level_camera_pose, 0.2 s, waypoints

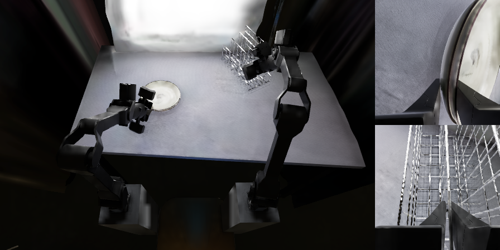R 288 741 696, -23 79 57, 90 -6 44, 1. L -172 806 524, 31 76 57, 34 -65 68, 10. Camera 850, -1 88 48, 100 2 0
R572685424477579557590494544001 L457702381531576557534435568010

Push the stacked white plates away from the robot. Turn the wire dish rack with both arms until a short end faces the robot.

R572682424477578558589493544000 L457698382534570563531429563000
